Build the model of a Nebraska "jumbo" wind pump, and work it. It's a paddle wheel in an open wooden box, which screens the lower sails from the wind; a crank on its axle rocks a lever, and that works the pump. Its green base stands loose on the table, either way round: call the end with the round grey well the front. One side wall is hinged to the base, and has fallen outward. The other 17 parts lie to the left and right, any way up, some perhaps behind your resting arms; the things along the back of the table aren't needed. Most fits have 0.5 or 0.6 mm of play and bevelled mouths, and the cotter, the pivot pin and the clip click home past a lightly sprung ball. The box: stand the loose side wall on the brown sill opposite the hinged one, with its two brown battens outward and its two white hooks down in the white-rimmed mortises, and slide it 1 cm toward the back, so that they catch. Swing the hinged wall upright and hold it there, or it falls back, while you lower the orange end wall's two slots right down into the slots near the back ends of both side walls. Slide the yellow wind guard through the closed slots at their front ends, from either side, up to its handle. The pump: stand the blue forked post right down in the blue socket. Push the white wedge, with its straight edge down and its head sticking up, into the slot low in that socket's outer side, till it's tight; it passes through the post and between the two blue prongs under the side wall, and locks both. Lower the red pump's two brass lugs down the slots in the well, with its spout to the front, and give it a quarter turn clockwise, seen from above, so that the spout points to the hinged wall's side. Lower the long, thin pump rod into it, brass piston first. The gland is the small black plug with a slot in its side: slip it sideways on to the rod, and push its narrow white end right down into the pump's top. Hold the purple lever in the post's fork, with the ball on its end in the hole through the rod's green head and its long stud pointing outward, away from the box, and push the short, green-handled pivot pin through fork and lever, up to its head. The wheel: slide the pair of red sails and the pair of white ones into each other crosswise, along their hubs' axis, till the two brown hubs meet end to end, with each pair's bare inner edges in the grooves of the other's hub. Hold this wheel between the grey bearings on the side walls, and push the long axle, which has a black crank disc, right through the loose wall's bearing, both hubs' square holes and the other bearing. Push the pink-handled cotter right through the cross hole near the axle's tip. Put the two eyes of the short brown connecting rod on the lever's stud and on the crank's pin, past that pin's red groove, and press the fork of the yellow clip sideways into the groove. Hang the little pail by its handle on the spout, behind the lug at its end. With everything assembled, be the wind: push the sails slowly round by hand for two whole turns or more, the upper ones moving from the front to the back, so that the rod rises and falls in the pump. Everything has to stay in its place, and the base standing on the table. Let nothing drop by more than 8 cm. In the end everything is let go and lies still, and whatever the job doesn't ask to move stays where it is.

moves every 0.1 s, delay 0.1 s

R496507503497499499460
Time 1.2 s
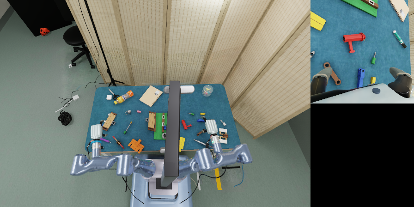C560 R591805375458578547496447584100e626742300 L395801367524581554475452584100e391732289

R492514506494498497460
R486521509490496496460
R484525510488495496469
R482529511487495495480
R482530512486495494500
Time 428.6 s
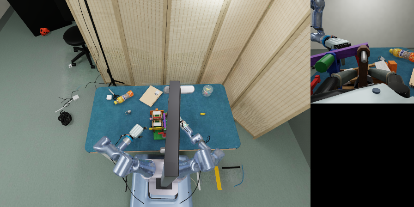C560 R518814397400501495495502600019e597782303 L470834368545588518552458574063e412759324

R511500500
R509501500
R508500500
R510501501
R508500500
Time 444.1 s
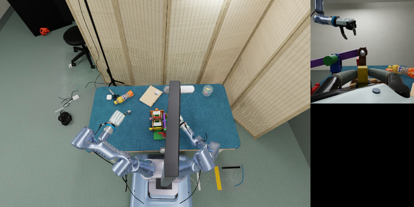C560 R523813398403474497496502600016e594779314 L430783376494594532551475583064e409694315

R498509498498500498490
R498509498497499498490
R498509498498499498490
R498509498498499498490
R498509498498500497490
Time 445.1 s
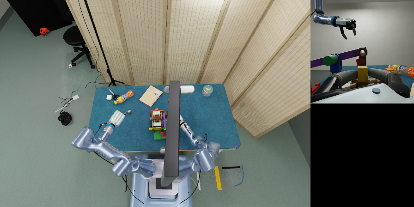C560 R523813398403474497496502600016e594779314 L430783376494594532551475583064e409694315

R498509498498500498490
R498509498498500497490
R498509498498499498490
R498509498498499498490
R498509498498499497490
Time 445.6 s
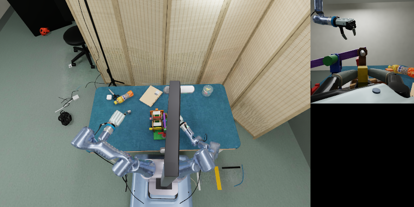C560 R523813398403474497496502600016e594779313 L430783376494594532551475583064e409694315

R498509498498500498490
R500503499
hold
hold
hold
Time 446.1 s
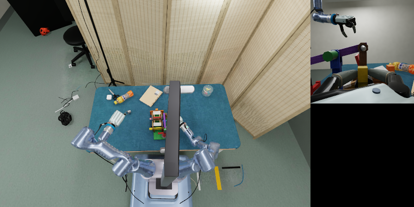C560 R522815397403476497496504600016e594780313 L430783376494594532551475583065e409694315

R500501500500500499516
R500501500500500499516
R500501500499500500512
R501500500500500500505
hold
hold
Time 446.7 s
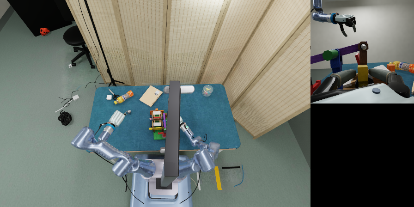C560 R522816397403477497496504600022e594779313 L430783376494594532551475583065e409694315

R506501501
R512502501
R510502501
R508501500
R507501499
R509502500
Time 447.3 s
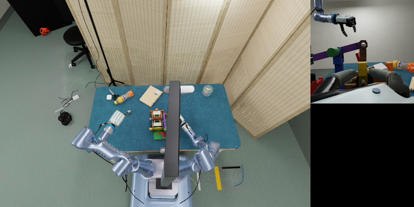C560 R526817397403476497496504600022e595779314 L430783376494594532551475583065e409694315

R508501500
R507501501
R507501501
R506501500
R504500500
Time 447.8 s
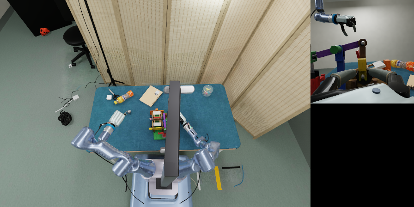C560 R530818397403477497496504600022e595779314 L430783376494594532551475583065e409694315

hold
hold
hold
hold
R506496498502499494500 L500506508499496498478
R512492496504499489500 L500513517498492497478
